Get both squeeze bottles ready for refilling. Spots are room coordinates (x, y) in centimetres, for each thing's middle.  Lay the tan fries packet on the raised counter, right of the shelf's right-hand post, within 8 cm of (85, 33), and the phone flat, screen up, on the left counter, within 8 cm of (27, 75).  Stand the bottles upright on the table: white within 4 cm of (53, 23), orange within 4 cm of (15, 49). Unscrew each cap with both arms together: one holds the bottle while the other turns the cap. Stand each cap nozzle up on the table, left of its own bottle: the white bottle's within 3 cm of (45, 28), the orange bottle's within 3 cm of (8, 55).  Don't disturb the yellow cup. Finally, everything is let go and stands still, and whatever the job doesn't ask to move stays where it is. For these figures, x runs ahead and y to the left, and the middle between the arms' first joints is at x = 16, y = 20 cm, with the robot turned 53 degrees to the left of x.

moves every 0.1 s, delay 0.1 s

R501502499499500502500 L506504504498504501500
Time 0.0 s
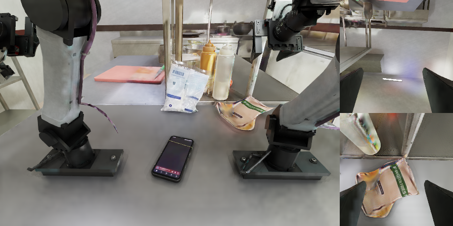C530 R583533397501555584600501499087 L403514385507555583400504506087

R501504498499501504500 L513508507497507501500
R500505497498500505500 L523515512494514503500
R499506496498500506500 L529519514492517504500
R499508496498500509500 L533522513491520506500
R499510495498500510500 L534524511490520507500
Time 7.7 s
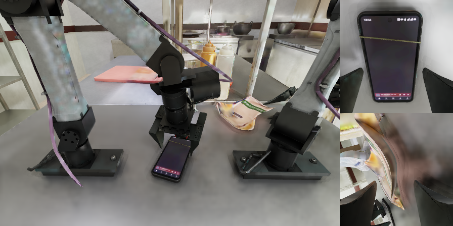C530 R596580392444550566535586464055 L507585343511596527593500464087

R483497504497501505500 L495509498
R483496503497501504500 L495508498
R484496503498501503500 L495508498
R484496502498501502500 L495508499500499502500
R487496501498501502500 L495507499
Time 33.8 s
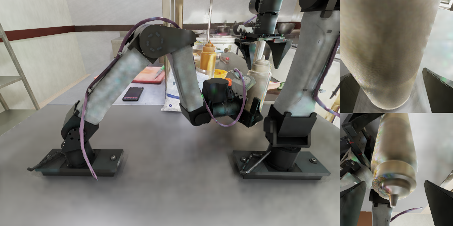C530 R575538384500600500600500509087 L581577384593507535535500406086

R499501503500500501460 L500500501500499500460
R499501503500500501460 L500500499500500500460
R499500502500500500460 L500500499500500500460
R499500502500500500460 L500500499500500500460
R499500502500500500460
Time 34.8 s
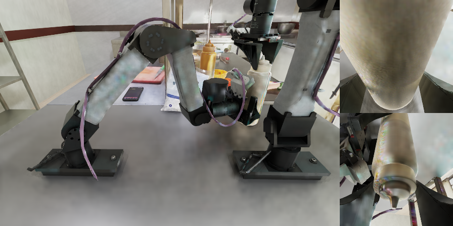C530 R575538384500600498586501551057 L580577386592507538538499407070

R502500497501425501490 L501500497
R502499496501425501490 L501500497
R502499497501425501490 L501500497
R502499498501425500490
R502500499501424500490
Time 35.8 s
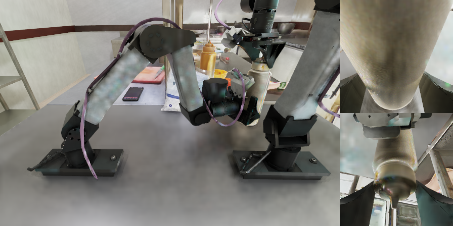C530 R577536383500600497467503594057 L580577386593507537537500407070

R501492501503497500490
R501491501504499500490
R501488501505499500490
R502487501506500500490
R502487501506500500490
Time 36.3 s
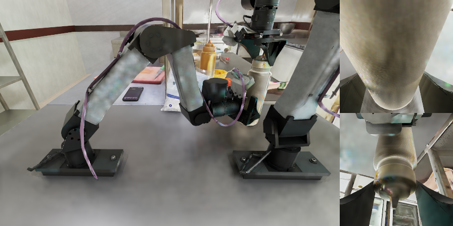C530 R577534383501600498466502594057 L580577386593507537537500407070

R502487501506500500490
R502489500505500500490
R502492499504499500490
R502494498503500500490
R502494498
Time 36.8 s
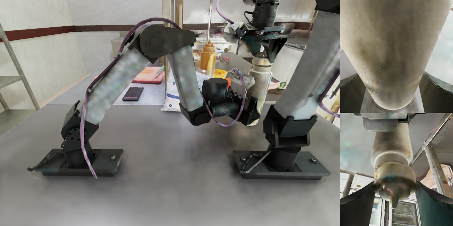C530 R577532383500600501466499594057 L581577386593507536536501407070

R502494498
R502495498
R502496499
R501498500
hold
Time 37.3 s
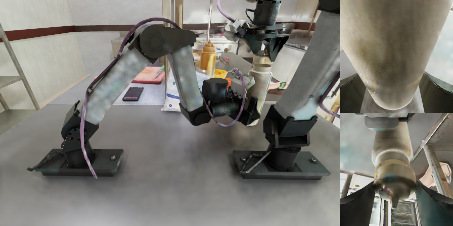C530 R577531383500600503465497594057 L581577386593507536536501407070

hold
L499500501499499500518
L499500501500499500518
L499500501500499500516
L499500502
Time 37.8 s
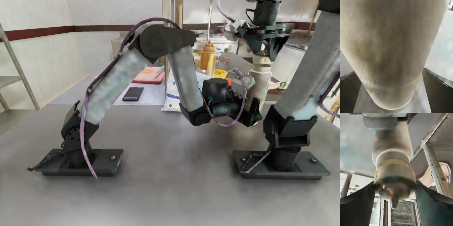C530 R577531383500600504465497594057 L581577385593507536536500407086

L491499500
L484498497
L471496492
L464487489
L462478489501499498500
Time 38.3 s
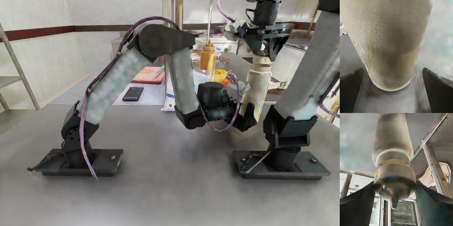C530 R577531383500600504465497594057 L573581382593511535536500407086

L461478490500498498500
L460480493499497501500
L458482495498496503500
L458481498497495505500
L457481500496494507500
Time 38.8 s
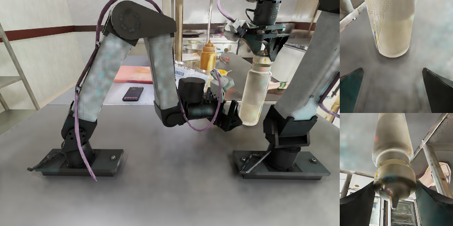C530 R577531383500600504465497594057 L556576376592517535536499407086

L456481505495492509500
L456479509495491509500
L456478511495490508500
L455479511496490509500
L455482510496490509500
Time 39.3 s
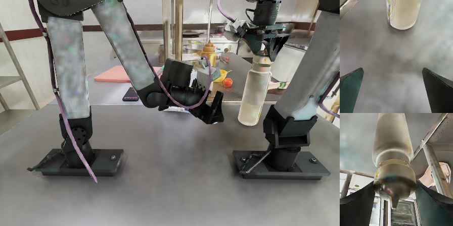C530 R577531383500600504465497594057 L539571375584538538542498409086

L455483510496490509500
R492501500 L455484510496491510500
R485502501500500500490 L456485510496492510500
R473503502 L459482511497493509500
R466504501498504500490 L463477512498495507500
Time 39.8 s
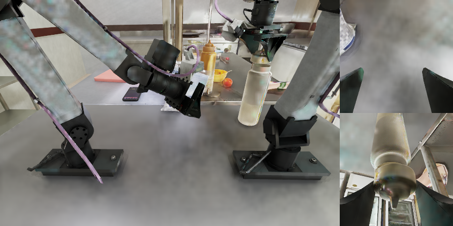C530 R573531384500600505462496592057 L517570375569560541552498414086

R462509501497506500490 L467473513500497506500
R462512503497508500490 L468472512500500506500
R468519502497508500490 L468474511500502506500
R473528500496509500490 L467475511500503506500
R483539496495508500490 L468475511501505506500
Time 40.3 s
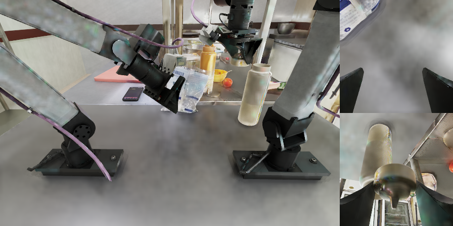C530 R558535387500600507463494593057 L499565377556574538556500417086

R491547493493507499490 L468476511501506506500
R497549491493506499490 L467477511501508506500
R499548490494504499490 L466478511501509506500
R500547489494503499490 L467478511502511506500
R500546489494503499490 L467478511502512506500
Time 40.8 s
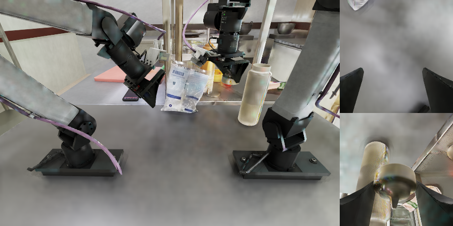C530 R555552387500600505467496594057 L482561379546584530554500416086

R500545490494503500490 L466479512502512507500
R500547489494503499490 L465482513502512507500
R501549488493503499490 L464484513502512508500
R501550487492503499490 L463484513501513508500
R501536486492502499490 L477487512503511505500
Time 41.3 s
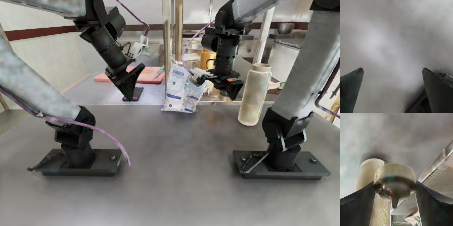C530 R555569388500600505469495595057 L465556380536591520548500412086

R501532486493502499490 L479488513504511504500
R500531489495502500490 L478489509502509505500
R501534488494502500490 L476489510502507505500
R502527485493502499490 L484492510503506503500
R502523486493502500490 L485493509503506503500
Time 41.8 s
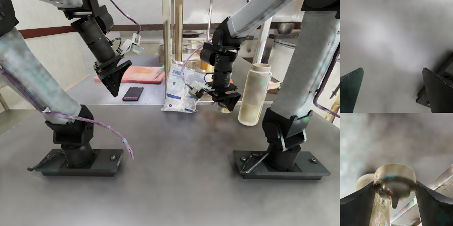C530 R555578387501600504469497595057 L456553382532593516541502409086

R501522488494502500490 L485493508502505504500
R501523487494502500490 L485493508501504504500
R502522486494502500490 L486493508502503504500
R502519486494502500490 L486494507502503504500
R501518487494502500490 L486494506502503504500
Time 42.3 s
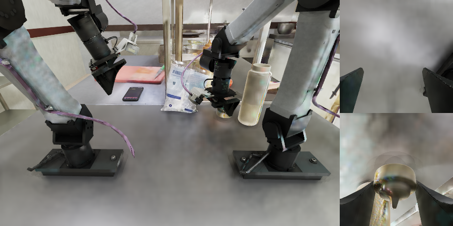C530 R555583388500600504469496595057 L452552383530594515538503407086

R501519487494502500490 L486494507501502504500
R501519487494502500490 L486494507501502503500
R502516486494502500490 L489495506502502503500
R502513486494502500490 L492496506502502502500
R501511486494502500490 L494496505
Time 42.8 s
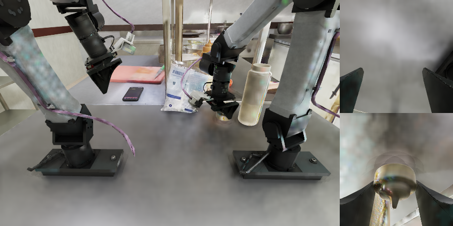C530 R555585388501600504469497595057 L449552383528595513536503407086

R501511487494502500490 L495496505
R501511487494502500490 L495496505
R501509489495502500490 L495496504
R500505493498502501490 L496497503
R499502496 L497499502
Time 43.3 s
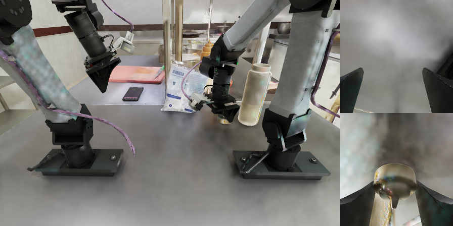C530 R556588385501600499470501595057 L448551384527595514535504406086

hold
hold
hold
hold
R499499500500499500531 L497499500500500501500
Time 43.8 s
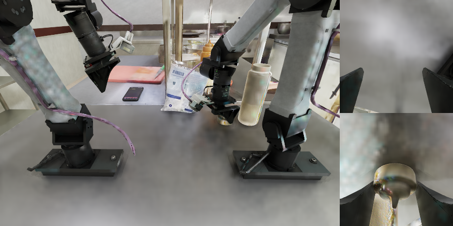C530 R556588384501600499471501596057 L448551385527595514535504406086

R499499500500499500531 L493498501499500502500
R499499500500499500526 L489497501499501503500
L487498501499502503500
R501491501 L484497501499503504500
R501483501 L481497502498503505500
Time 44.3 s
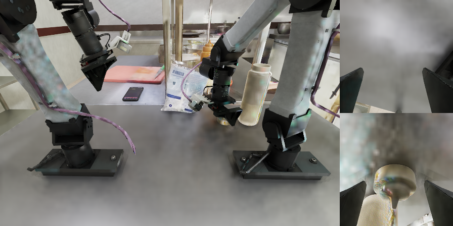C530 R555588384500600498471502596087 L444550385524596513535504406086

R499469505502501501500 L480497503498504506500
R496456514505502504500 L479497503498504506500
R493449524510508509500 L478496503498504506500
R493450527511513512500 L478496503499505506500
R496454528511518514500 L478496502498505506500
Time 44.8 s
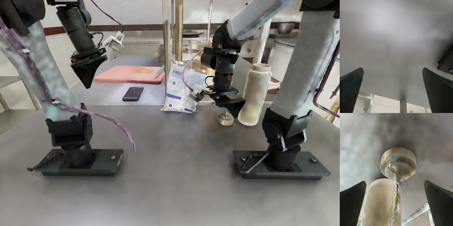C530 R555575384496600499475500597087 L435548386517598509532503405086

R496458528510521516500 L478497501498505506500
R496459526510522517500 L478497502498505506500
R496459525510522518500 L478497502498505506500
R497458525510522518500 L478496502497504506500
R497458525509522518500 L478496502497504506500
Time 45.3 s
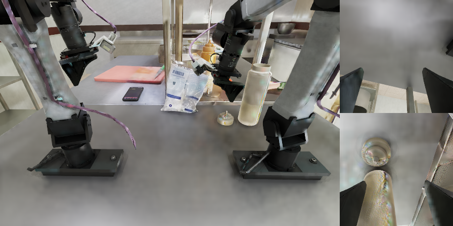C530 R555563393479597513503487599087 L426546387511599506528502404086

R498458525509522518500 L478497502497504506500
R499458524509522518500 L478497501497505507500
R501457525510522518500 L478497501497505507500
R502455527511522518500 L477496501497504506500
R503455528511523518500 L477496501497504506500
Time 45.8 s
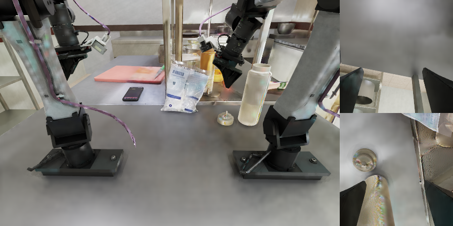C530 R555552401466589529533483593087 L417544388503600502525502403086

R504455528511523518500 L477497501497504506500
R505456527510523518500 L485498500497504505500
R506456527510522519500 L492500499498503503500
R505459527510522519500 L498501499
R505461526510522518500
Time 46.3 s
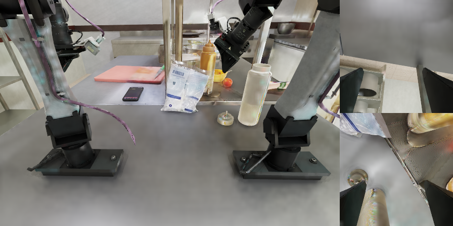C530 R557541411460577549561483577087 L412543388498600501521501402086

R503466526510523518500
R502469527509523518500
R500481524507523518500
R499494519504521517500
R500503513501518514500
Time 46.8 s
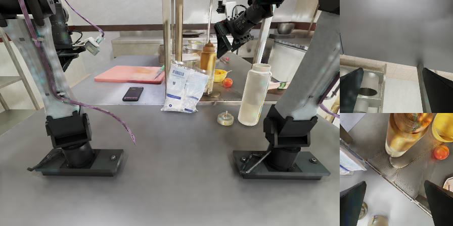C530 R555532424459559570581489557087 L411543388497600500521501402086

R502505510500516510500
R503503509501514508500
R502503508501512506500
R503503507501511505500
R503502508501510504500
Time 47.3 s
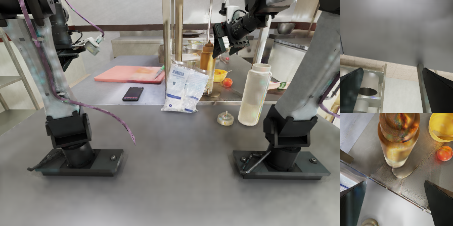C530 R554535427463553576589498545087 L411543388497600500521501402086

R503503508501510503500
R503503508501509503500
R504504506500508502500
R505504505500506501500
R506503504500505500500
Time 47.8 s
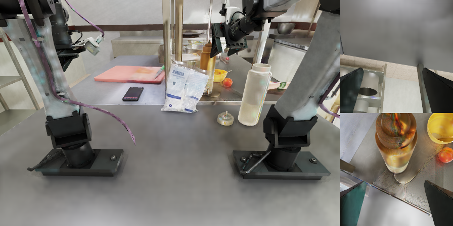C530 R553535429465550579592502540087 L411543388497600500521501402086

R506502503499504499500
R506502503499504499500
R506502503500504499500
R505501503500503499500
R503502502
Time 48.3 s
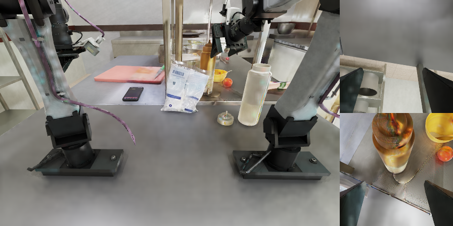C530 R554536430467550580593502538087 L411543388498600500521500402086

R502501502
hold
hold
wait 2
R497503506
R494507511
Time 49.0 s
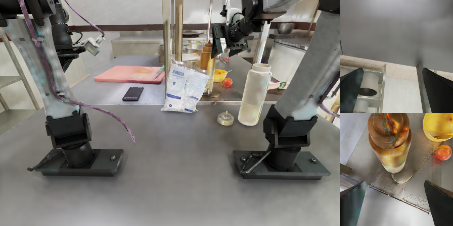C530 R554536431468550580593501536087 L411543388498600500521500402086

R490514519
R487517524
R486516526
R488509524
R490500523
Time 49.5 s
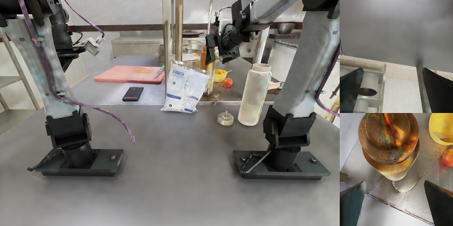C530 R550547438467553578593502537087 L411543388498600500521500402086

R494491518504501500500
R494490516504501500500
R494490515504500500500
R493491516503500500500
R494492515
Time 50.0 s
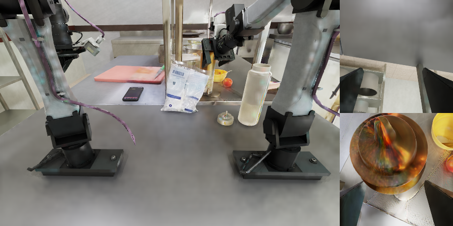C530 R548550443468553579593502536087 L411543388498600500521500402086

R494491514503500501500
R495490514504500501500
R494490514504500501500
R494490512503500500500
R495489510503500500500
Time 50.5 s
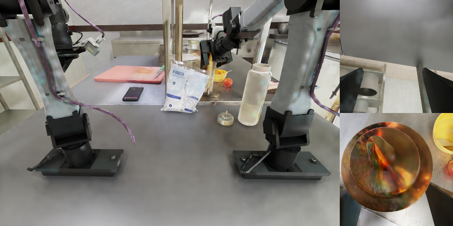C530 R547552446468553579593502536087 L411543388498600500521500402086

R497487509503500500500
R498486508504500501500
R498487507504500501500
R498488506503499500500
R498490505
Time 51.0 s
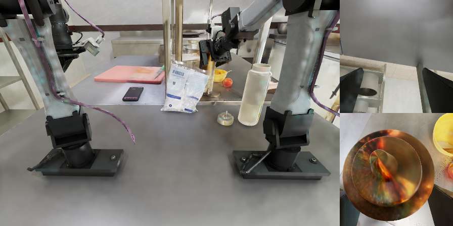C530 R546550447469552580593501536087 L411543388498600500521500402086

R498493503
hold
R499502499
R499502499
hold
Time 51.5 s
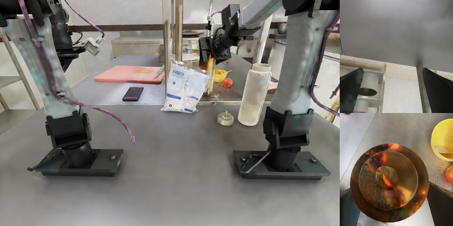C530 R546549448468551580593501536087 L411543388498600500521500402086

hold
hold
hold
R500499500500500500460
R501499501500500500460
R501499501501500500460
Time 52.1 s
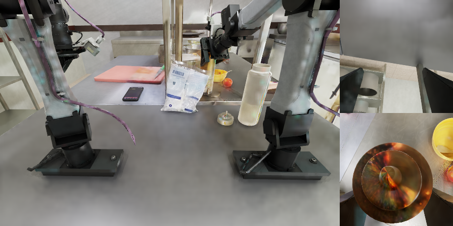C530 R545549448468551580593501537065 L411543388498600500521500402086

R501499501501500500460
R501499500500500500460
R501499501500501500460
R502492499
R503484497
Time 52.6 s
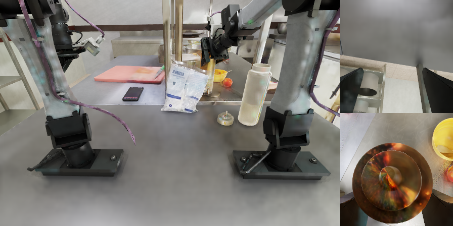C530 R545549448468551580593501537064 L411543388498600500521500402086

R513481487501503500490
R523478479502505501490
R529476470503506501490
R535473466505506501490
R534471465506506501490
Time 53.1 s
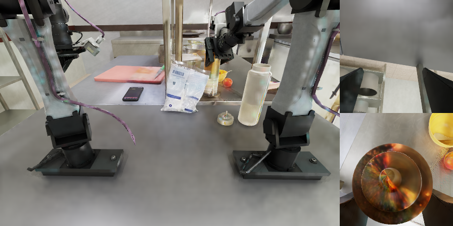C530 R553548440472556578595502532064 L411543388498600500521500402086

R530469466507505501490
R518467462508501501490
R509466459509498502490
R503467458509496502490
R496469458509494502490
